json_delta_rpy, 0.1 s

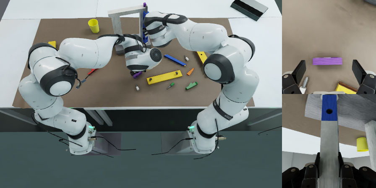R 631 -36 184, 62 48 -62, -61 79 0, 29. L 373 20 72, 32 27 -91, 63 -77 -1, 88. Camera -226 3 1034, 40 0 -92, -1 -100 0

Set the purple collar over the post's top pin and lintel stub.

{"right": {"grip": 0.00}, "left": {"position": {"x": -0.2, "y": 0.5, "z": -7.5}}}
